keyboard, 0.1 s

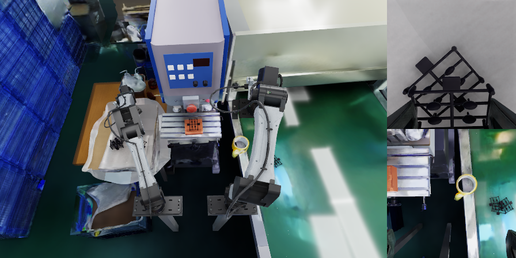R 199 629 455, 0 89 46, 100 0 0, 98. L -377 1005 685, -21 97 14, 57 1 82, 62. Camera 1106, -1 85 52, 100 1 0

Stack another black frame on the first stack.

L> a2 r11 s7 e1 x10
